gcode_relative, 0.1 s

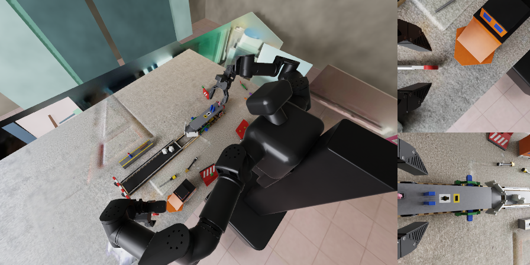R 425 -146 156, 0 49 -87, 100 0 0, 89. L 177 598 76, -2 -5 -100, -74 67 -2, 62. Camera -38 468 996, 38 -36 -85, -70 -71 -1

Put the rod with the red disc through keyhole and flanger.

T1 G91 G1 X0.0 Y0.0 Z0.0 A0.0 B0.0 C0.0 S89.8
T2 G91 G1 X0.0 Y0.2 Z0.9 A0.0 B0.0 C0.0 S61.7
